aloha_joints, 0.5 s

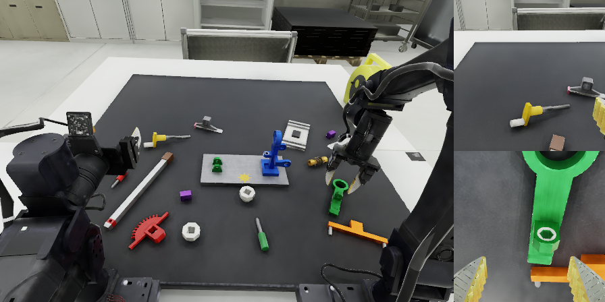R joints -5 108 67 -66 -11 16, 261 -260 63, -26 21 -94, -40 -91 -9, 49. L joints 9 1 0 -2 7 0, 245 273 213, 100 -1 -4, -1 -100 1, 88. Camera -155 38 522, 76 -1 -65, 2 -100 4
[0.152, 0.017, 0.005, -0.037, 0.115, 0.007, 1.00, -0.084, 1.888, 1.167, -1.146, -0.191, 0.271, 0.55]

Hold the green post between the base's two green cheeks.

[0.152, 0.017, 0.005, -0.037, 0.115, 0.007, 1.00, -0.059, 1.850, 1.099, -1.093, -0.115, 0.383, 0.54]
